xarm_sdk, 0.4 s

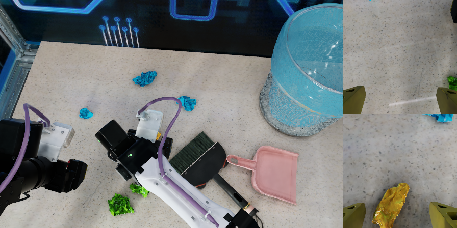R 441 79 31, 61 -14 -78, -16 -99 6, 63. L 318 263 145, 41 -7 -91, -17 -99 0, 70. Camera 167 7 759, 44 3 -90, 9 -100 1
right.set_servo_cartesian([441.4, 79.1, 31.1, 175.8, -38.8, -6.4])
right.set_gripper_position(573)
left.set_servo_cartesian([318.1, 263.3, 145.4, -179.8, -24.3, -10.0])
left.set_gripper_position(638)

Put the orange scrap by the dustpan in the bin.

right.set_servo_cartesian([450.6, 83.2, 13.1, 178.2, -38.9, -7.9])
right.set_gripper_position(472)
left.set_servo_cartesian([318.1, 263.2, 145.4, -179.8, -24.3, -10.0])
left.set_gripper_position(640)
